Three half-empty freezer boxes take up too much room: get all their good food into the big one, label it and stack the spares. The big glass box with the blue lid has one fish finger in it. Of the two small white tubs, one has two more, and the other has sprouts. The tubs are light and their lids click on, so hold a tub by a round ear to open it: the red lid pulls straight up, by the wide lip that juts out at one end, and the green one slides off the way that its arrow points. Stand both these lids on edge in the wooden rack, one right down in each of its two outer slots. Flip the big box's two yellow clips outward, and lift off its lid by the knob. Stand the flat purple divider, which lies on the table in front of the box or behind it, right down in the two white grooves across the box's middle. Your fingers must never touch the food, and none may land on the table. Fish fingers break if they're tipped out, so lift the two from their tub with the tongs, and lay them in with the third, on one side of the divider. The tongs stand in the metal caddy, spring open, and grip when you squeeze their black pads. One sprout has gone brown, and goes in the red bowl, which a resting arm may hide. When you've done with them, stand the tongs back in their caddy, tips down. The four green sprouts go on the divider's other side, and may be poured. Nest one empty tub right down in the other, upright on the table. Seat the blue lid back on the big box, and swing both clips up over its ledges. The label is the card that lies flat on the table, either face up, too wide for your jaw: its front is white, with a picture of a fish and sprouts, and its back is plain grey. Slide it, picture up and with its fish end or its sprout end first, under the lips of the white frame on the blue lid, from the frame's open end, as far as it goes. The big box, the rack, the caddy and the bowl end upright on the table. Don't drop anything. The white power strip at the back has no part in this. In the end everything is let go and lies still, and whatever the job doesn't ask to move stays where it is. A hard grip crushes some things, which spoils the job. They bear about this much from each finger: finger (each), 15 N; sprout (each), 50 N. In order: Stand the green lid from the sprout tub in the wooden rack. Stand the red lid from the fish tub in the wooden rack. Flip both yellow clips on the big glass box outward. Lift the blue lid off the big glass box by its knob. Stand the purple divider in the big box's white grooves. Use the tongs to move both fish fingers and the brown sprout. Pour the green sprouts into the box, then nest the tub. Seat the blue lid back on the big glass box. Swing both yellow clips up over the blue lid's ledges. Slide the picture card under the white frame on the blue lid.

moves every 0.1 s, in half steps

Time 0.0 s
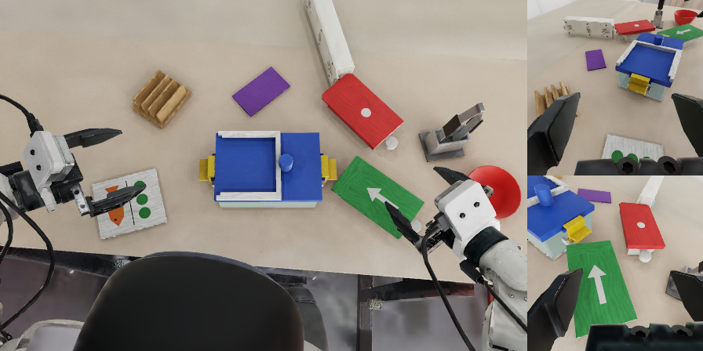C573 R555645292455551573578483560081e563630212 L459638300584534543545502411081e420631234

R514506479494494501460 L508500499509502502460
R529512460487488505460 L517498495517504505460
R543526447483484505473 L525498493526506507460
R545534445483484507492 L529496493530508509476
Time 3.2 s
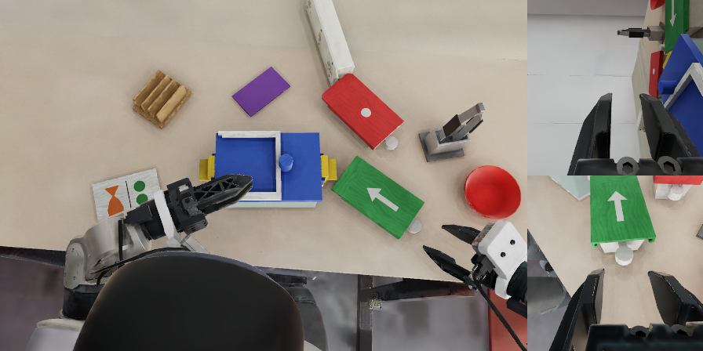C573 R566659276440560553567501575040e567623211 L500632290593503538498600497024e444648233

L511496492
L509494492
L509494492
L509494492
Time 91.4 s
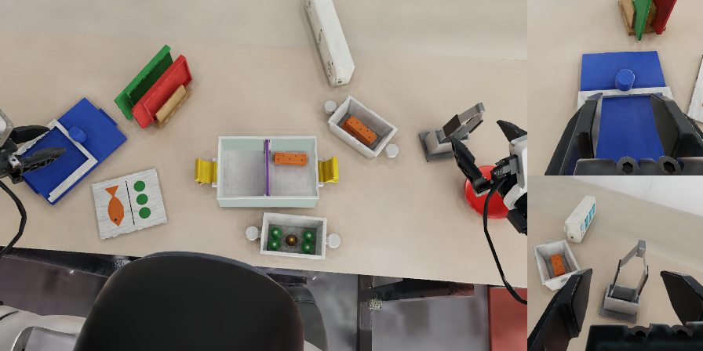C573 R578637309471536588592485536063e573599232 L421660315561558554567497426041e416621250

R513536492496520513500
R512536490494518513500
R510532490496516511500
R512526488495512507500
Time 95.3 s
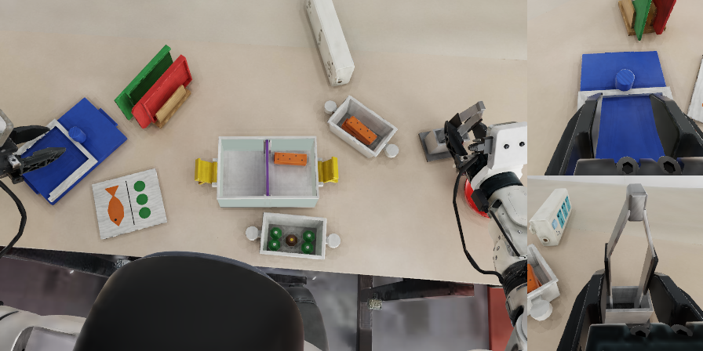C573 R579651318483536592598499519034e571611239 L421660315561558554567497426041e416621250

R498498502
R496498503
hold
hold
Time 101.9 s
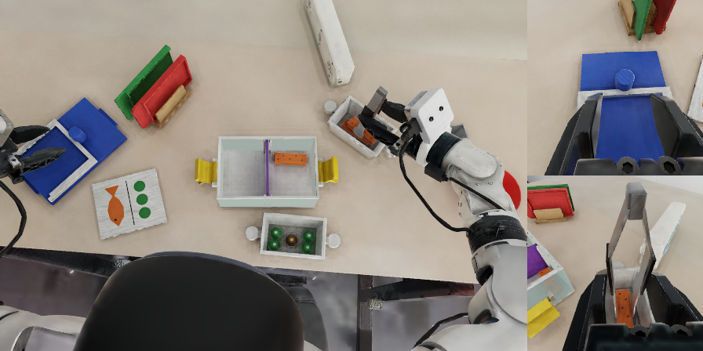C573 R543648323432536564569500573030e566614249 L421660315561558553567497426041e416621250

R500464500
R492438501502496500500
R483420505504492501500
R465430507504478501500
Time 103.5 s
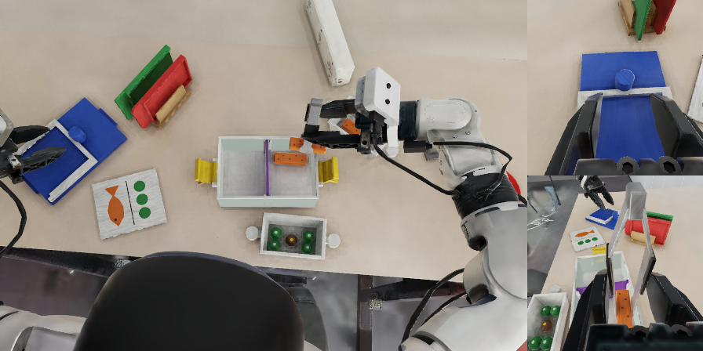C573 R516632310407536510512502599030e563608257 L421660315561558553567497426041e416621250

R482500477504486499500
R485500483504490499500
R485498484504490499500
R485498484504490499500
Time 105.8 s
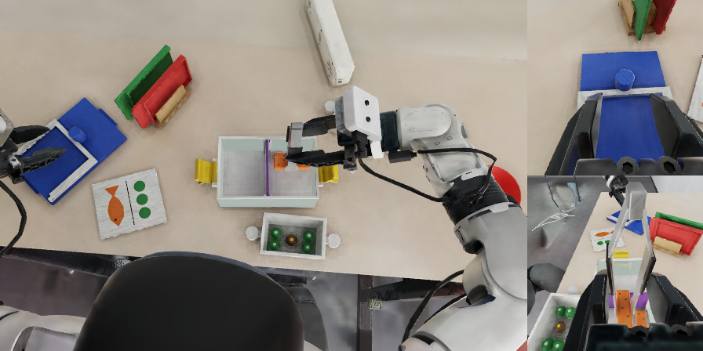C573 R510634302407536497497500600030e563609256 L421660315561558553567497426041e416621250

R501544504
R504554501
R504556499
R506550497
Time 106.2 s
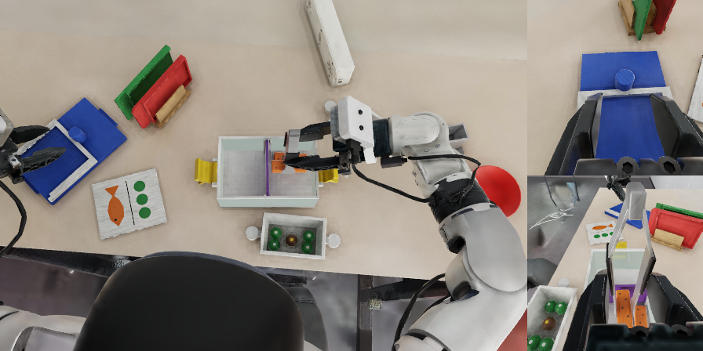C573 R510641303406535498497499600030e560614258 L421660315561558553567497426041e416621250

R506540497
R505534495
R503530495
R503528493
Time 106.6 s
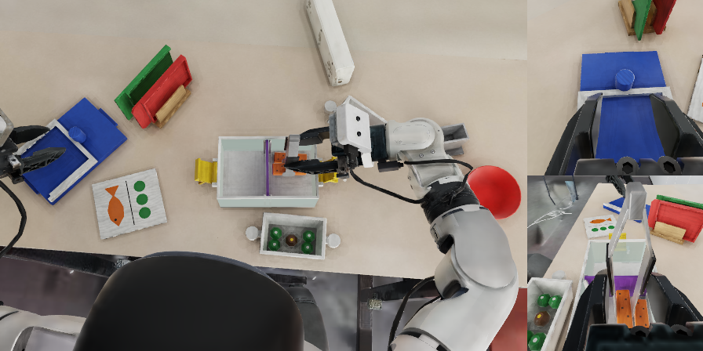C573 R510645304406535499498498600030e559617258 L421660315561558553567497426041e416621250

R503528493
R503528493
R501528494
R503524493
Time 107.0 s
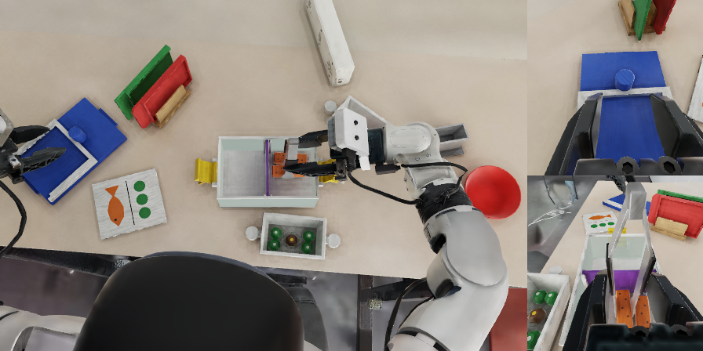C573 R510648304406535499498498600030e557618259 L421660315561558553567497426041e416621250

R503518493
R503512493
R501510494497498496514
R501510494
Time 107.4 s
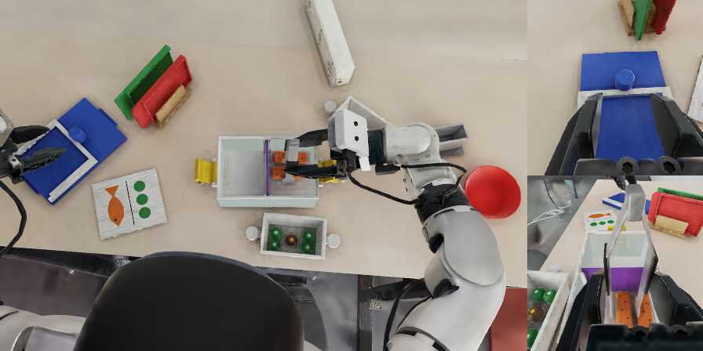C573 R510649304407536499498498600039e557619259 L421660315561558553567497426041e416621250

R501510494498500498496
R501506494498500498489
R501504496498500498493
R502504498
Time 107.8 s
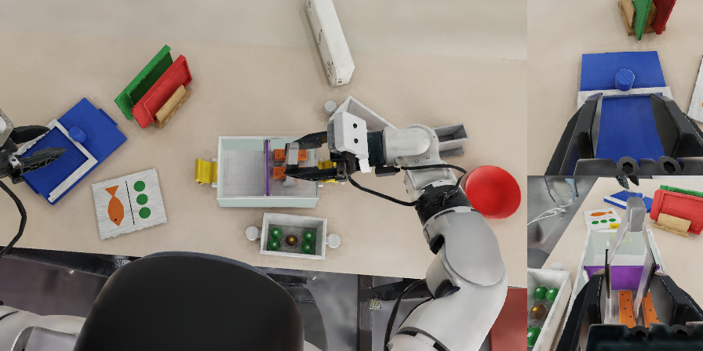C573 R510650303407536498497499600035e557619259 L421660315561558553567497426041e416621250

R500504498
R500504498
R500504498498500500507
R502504498
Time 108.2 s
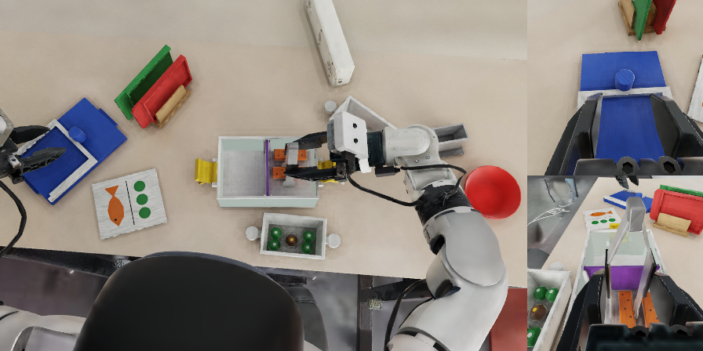C573 R510650303407536498498499600035e557619259 L421660315561558553567497426041e416621250

hold
hold
hold
R500484498
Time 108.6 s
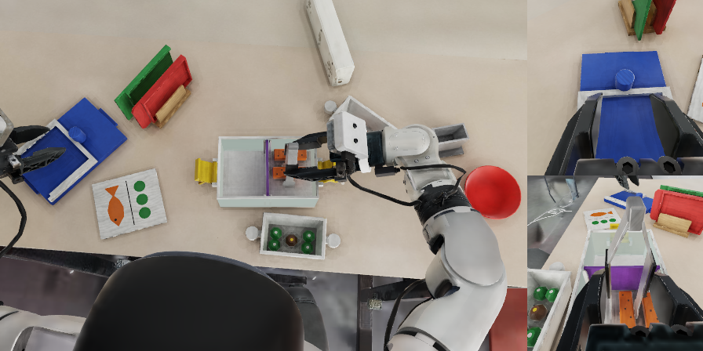C573 R510650303407536498498499600035e558618258 L421660315561558553567497426041e416621250

R500466498
R498438500
R493410505505500503500
R502396512507506505500
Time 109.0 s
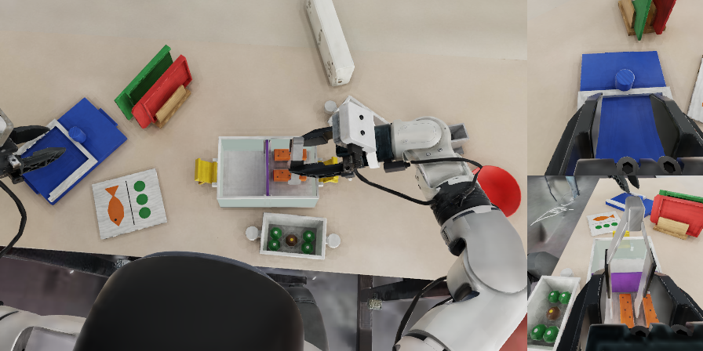C573 R512642302408539498498502600035e561613257 L421660315561558553567497426041e416621250

R509394517505512505500
R530394533507526507500
R547394544507536507500
R558412550507544507500
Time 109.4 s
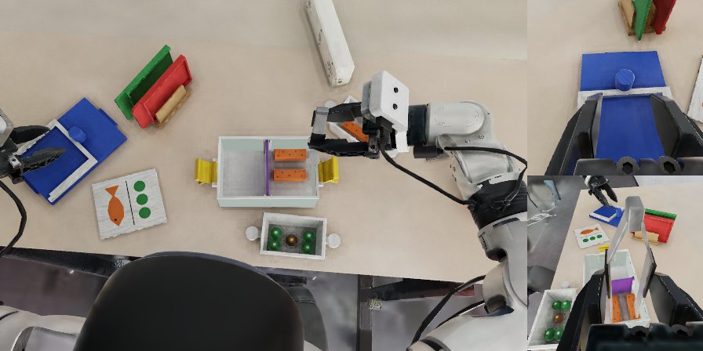C573 R520628307409540513515502599035e566604253 L421660315561558553567497426041e416621250

R556426551507544507500
R535450536507528507500
R537476536509528504500
R546498542509534504500
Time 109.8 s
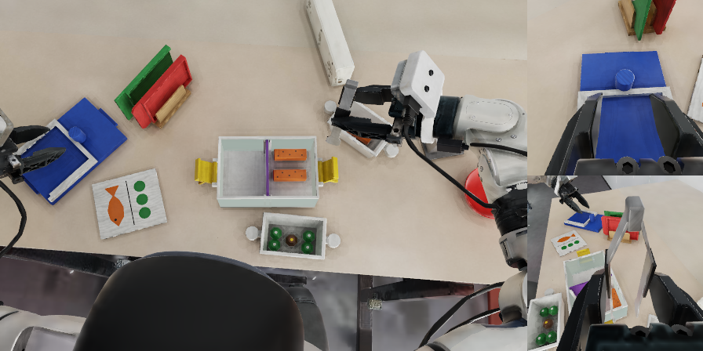C573 R528625313413539530534503594035e568602250 L421660315561558553567497426041e416621250

R541498537509530504500
R537506536511526504500
R536516532511524502500
R536522532511524502500
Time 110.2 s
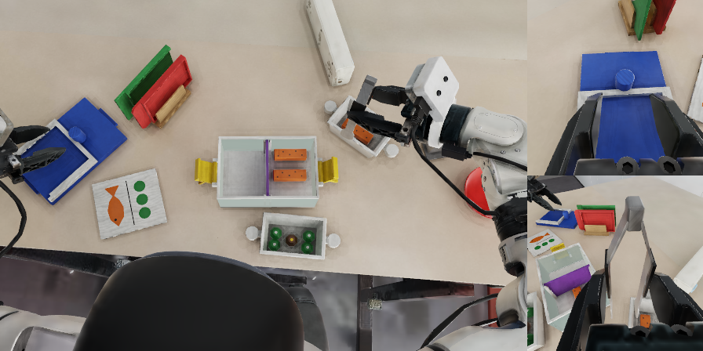C573 R534631317419539544549502587035e568604249 L421660315561558553567497426041e416621250

R530516529509520502500
R520504521509512502500
R518500519508510501500e498518500
R517500517508510501500
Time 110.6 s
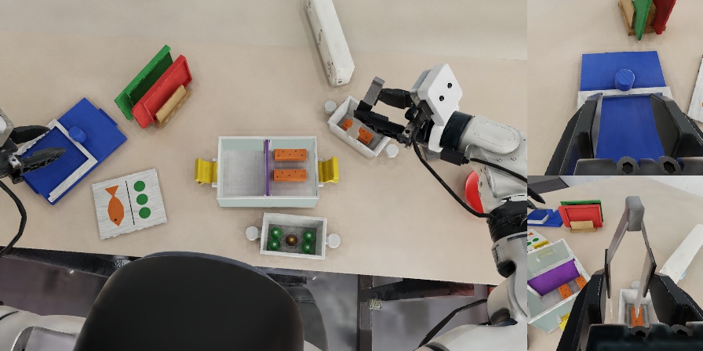C573 R538636320422538550555503584035e567608249 L421660315561558553567497426041e416621250

R515496517510510500500
R516488519510510500500
R513490516510508500500
R511492516508508501500
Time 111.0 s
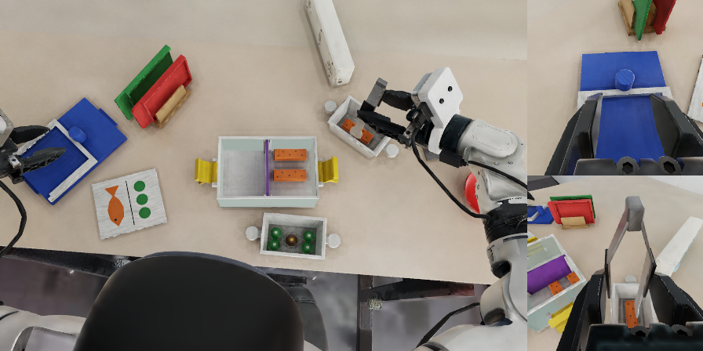C573 R540639321425539553559502581035e567610250 L421660315561558553567497426041e416621250

R513492516508508501500
R511490516508508501500
R508488513508506501500
R504484509508504501500
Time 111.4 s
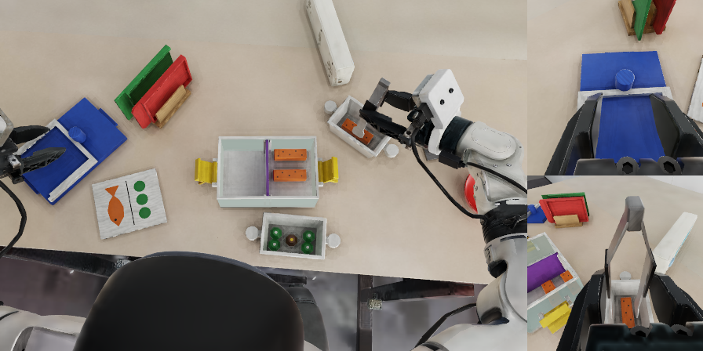C573 R541640322427539556561502579035e567611250 L421660315561558553567497426041e416621250

R503482508508502501500
R501480508508500501500
R501480508508500501500
R501480508508500501500
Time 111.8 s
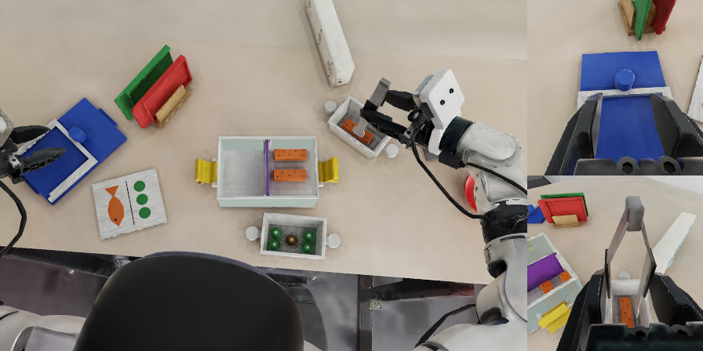C573 R542640322427538556562502579035e567611250 L421660315561558553567497426041e416621250

R501480508508500501500
R501486506
R501492504
R500496502
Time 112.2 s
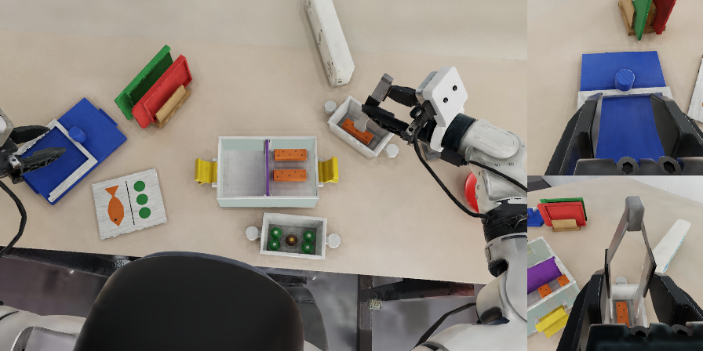C573 R542638323427536558562500579035e567611250 L421660315561558553567497426041e416621250

hold
hold
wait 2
R496512501500496500500
R494524501500492500500
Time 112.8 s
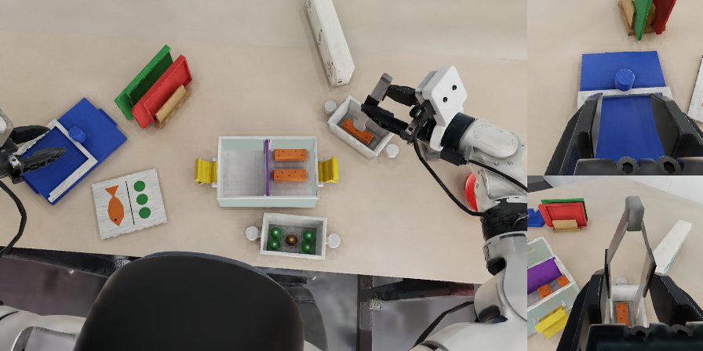C573 R541639323425536556560500580035e566612251 L421660315561558553567497426041e416621250

R496534503
R504536501
R506530499
R505532495
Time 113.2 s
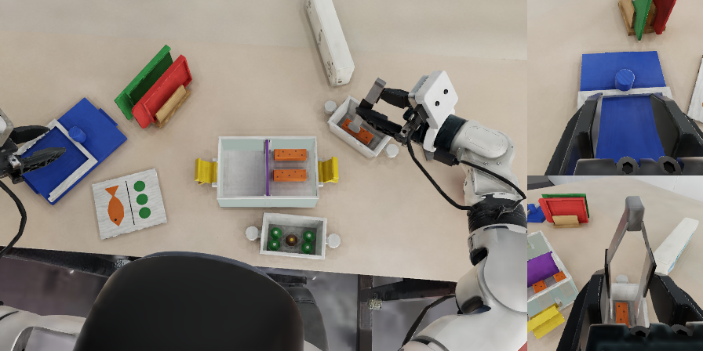C573 R541643324424535555559499581035e563615253 L421660315561558553567497426041e416621250

R503530495
R503530495
R503530495
R503530493
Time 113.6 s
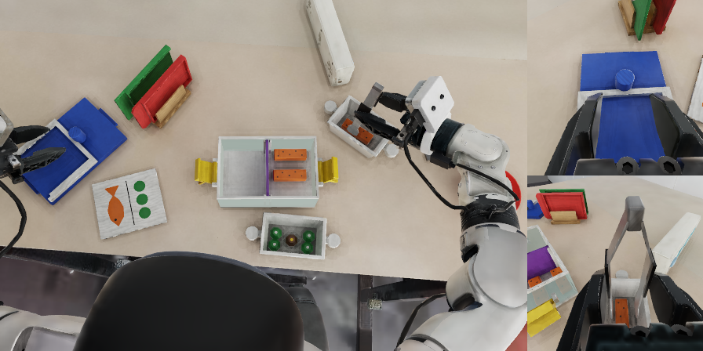C573 R541646324424535556559499581035e562617254 L421660315561558553567497426041e416621250

R503528493
R503524495
R503520495
R503514495
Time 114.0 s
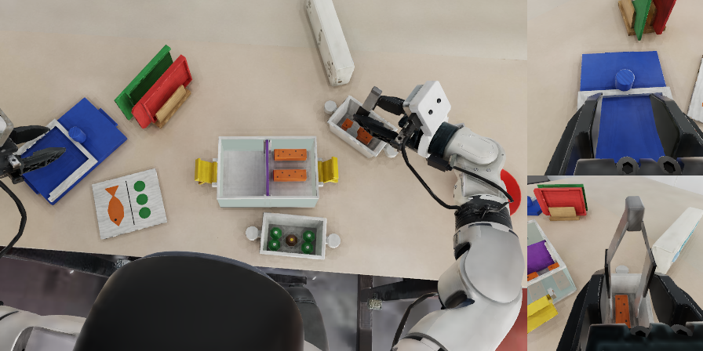C573 R541648324424535556559499581035e561619255 L421660315561558553567497426041e416621250

R501510494496500499490
R499510494
R501510494496500499491
R501512496496500499493
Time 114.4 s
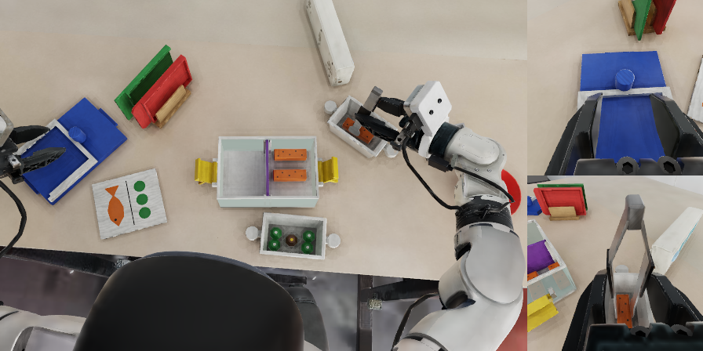C573 R541648324425535555559499581030e561619255 L421660315561558553567497426041e416621250

R501510496496500499494
R501508496498500500494
R502506498498500500504
hold
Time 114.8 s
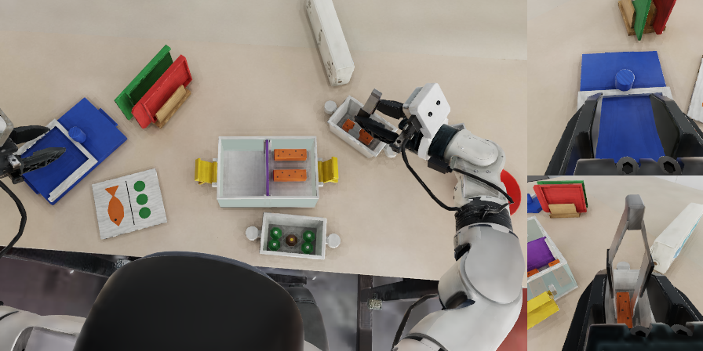C573 R541650324425536555559500581030e561619255 L421660315561558553567497426041e416621250

hold
hold
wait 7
R498478500
R498458500
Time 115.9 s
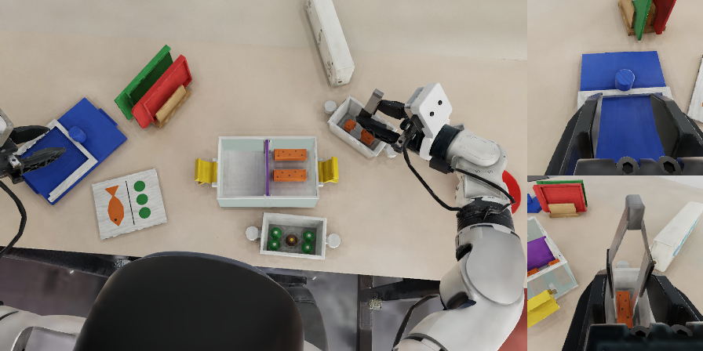C573 R542648323425536555559500581030e561618254 L421660315561558553567497426041e416621250

R494430499
R488416500
R466426494500482500500
R443444490498466502500
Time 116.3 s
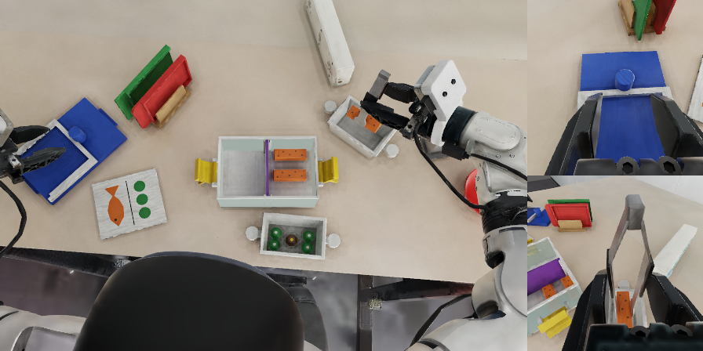C573 R538635323422536551554500584030e565610252 L421660315561558553567497426041e416621250

R432460482498454500500
R436474475497454496500
R441488458499460496500
R445498443500462498500
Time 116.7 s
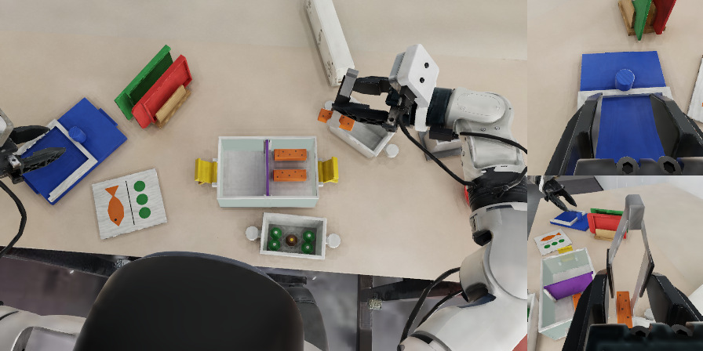C573 R527630318411536529531501595030e563608257 L421660315561558553567497426041e416621250

R451500442500468498500
R452506438500470498500
R458508437500474498500
R462510438500476498500
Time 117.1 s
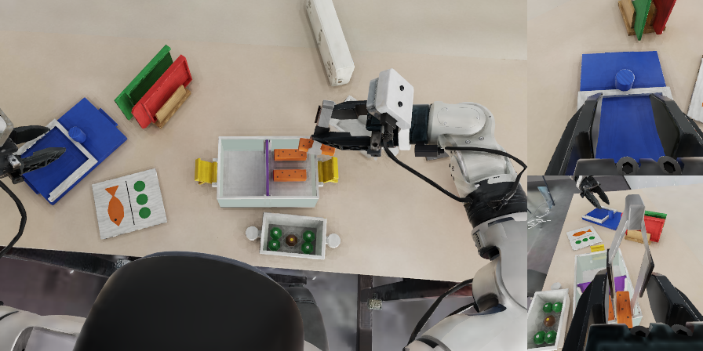C573 R519631308408537513514502599030e565608254 L421660315561558553567497426041e416621250

R466506449502480500500
R478504467502488500500e506510487
R483504475502490500500
R486498478504492499500
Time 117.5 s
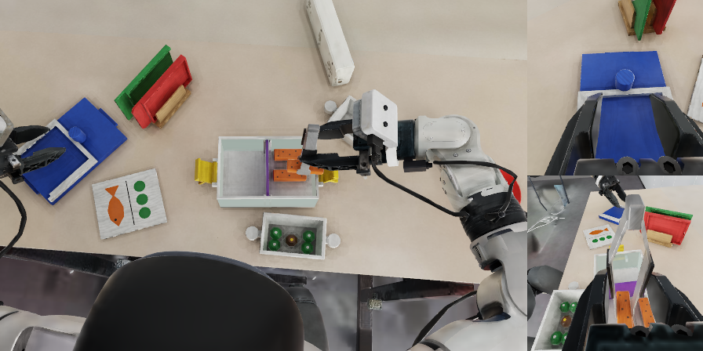C573 R515633302407537505507503600030e566609251 L421660315561558553567497426041e416621250

R484496479504490499500
R489498482504492499500
R489500486504494499500
R491500485
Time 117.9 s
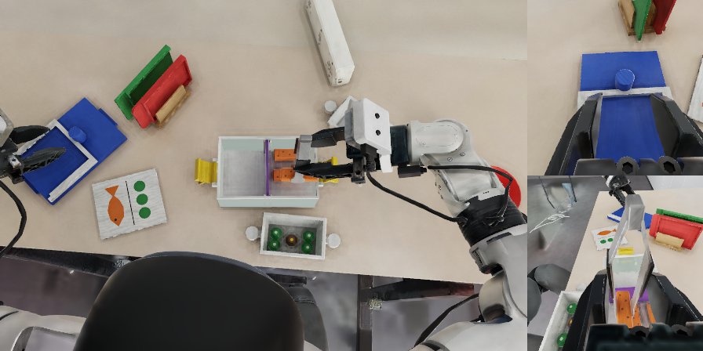C573 R512633298407537501501502600030e567609251 L421660315561558553567497426041e416621250

R491500485502496500500
R491500485502494500500
R494500491
R497502494
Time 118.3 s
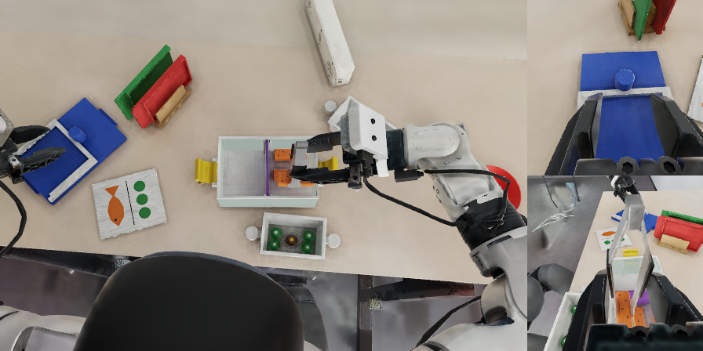C573 R511633296407537499499502600030e567609250 L421660315561558553567497426041e416621250

R499502496
hold
hold
hold
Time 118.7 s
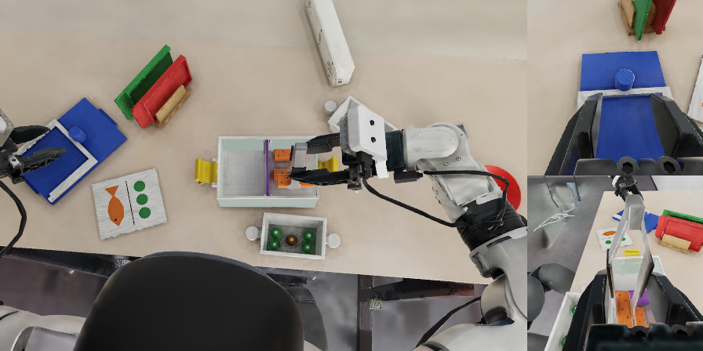C573 R511633296407537498499502600030e567609250 L421660315561558553567497426041e416621250

hold
hold
hold
hold
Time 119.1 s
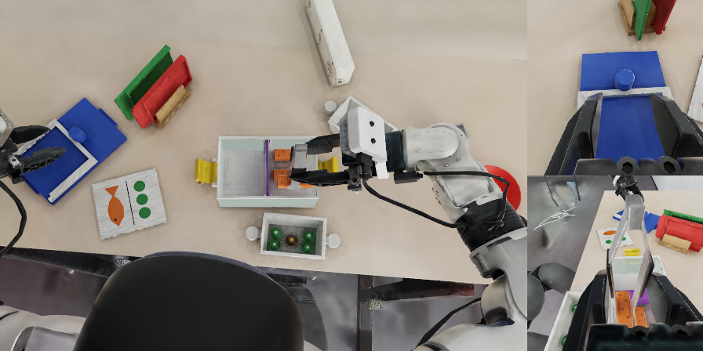C573 R511633296407537498499501600030e567609250 L421660315561558553567497426041e416621250

hold
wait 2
R496514503502500500500
R493528505504500501500
R495544505
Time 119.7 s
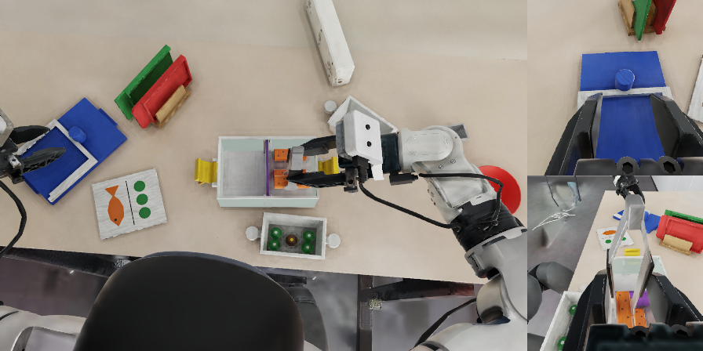C573 R510635296407536498498500600030e566611250 L421660315561558553567497426041e416621250

R499552504
R502552502
R502546502
R502538500
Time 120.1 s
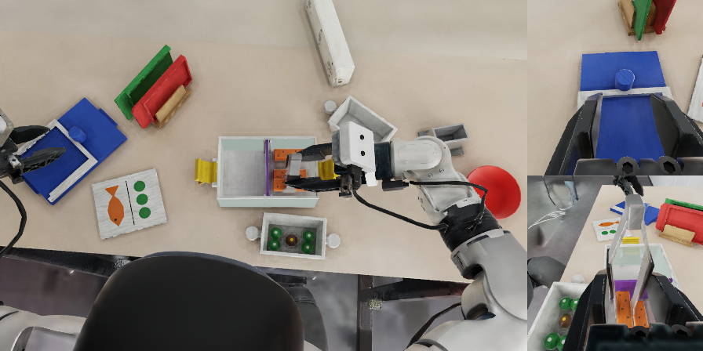C573 R510643297407536500499499600030e565615251 L421660315561558553567497426041e416621250

R500532500
R500526498
R500524498
R502522498
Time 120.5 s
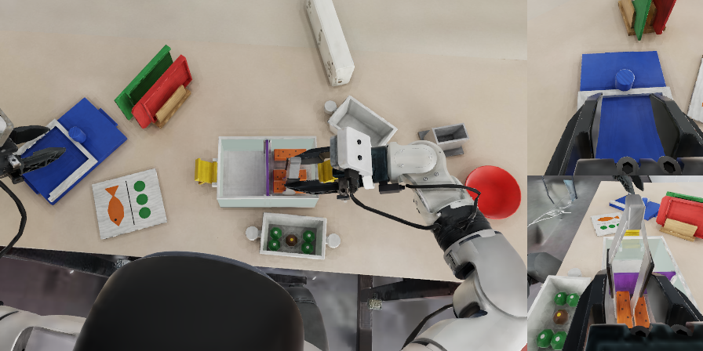C573 R510647297407536500499498600030e564618251 L421660315561558553567497426041e416621250

R500524498
R499524496
R499520496
R499514496
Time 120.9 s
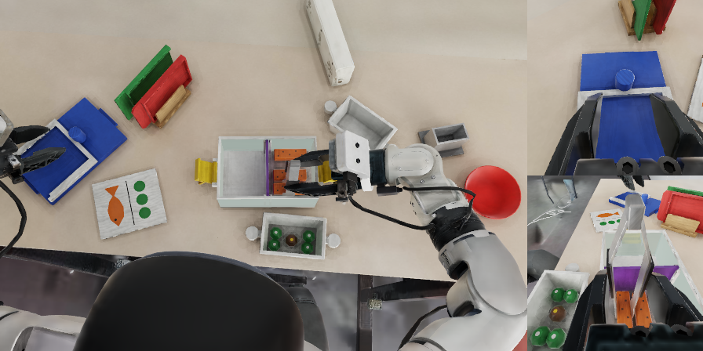C573 R510649297407536500499498600030e563619252 L421660315561558553567497426041e416621250

R499508496
R499506496498498498514
R499506496
R499506496498498498496
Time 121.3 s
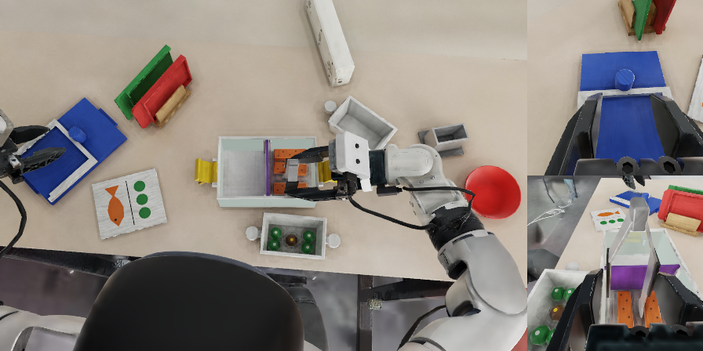C573 R510650297407536500499499600041e562620252 L421660315561558553567497426041e416621250

R500504498498500498489
R498502498500500498493
hold
hold
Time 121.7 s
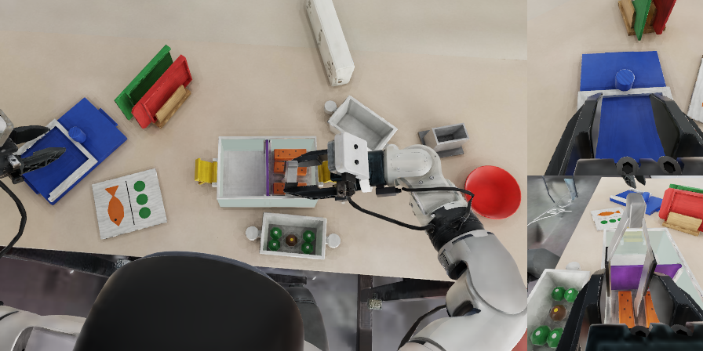C573 R510650296407536499499499600035e563619252 L421660315561558553567497426041e416621250

hold
R500500500498500500507
hold
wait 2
R502484500
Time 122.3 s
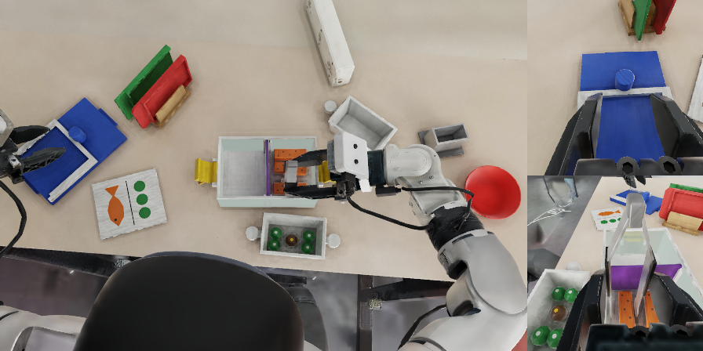C573 R510650297407537499499499600035e563619252 L421660315561558553567497426041e416621250

R502466500
R500436498
R494414501
R492398501503500506500
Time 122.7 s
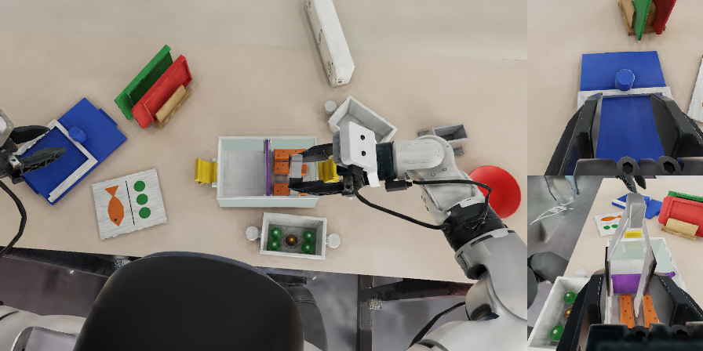C573 R511641296408539498498501600035e566613250 L421660315561558553567497426041e416621250

R491390498503500506500
R492418469503504506500
R493446442503508506500
R492466424503510504500
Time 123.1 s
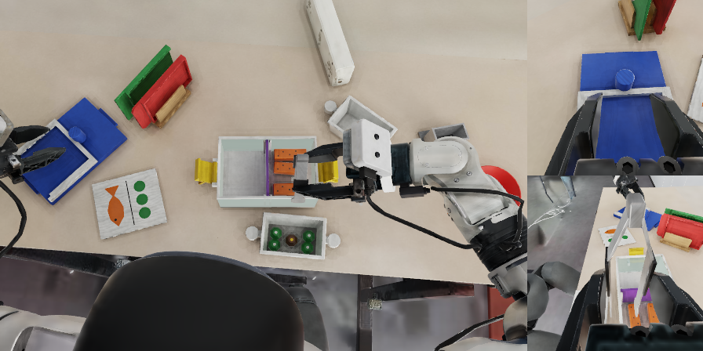C573 R512631290408540502503501600035e570604244 L421660315561558553567497426041e416621250

R489486427503508504500
R488502435503506506500
R488510447503504508500
R492510459505504503500
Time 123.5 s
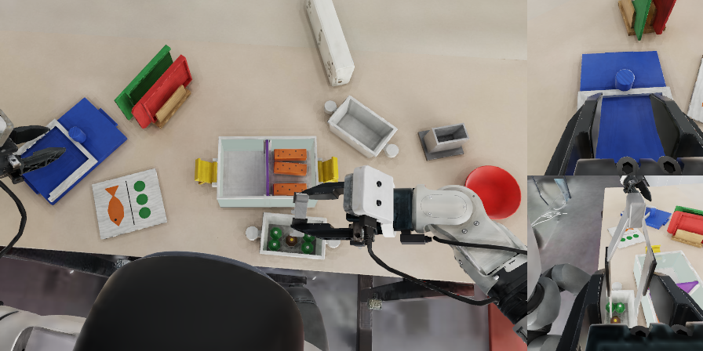C573 R512632279408539507508501600035e573600234 L421660315561558553567497426041e416621250

R494516477
R496520489
R497520496
R502520500
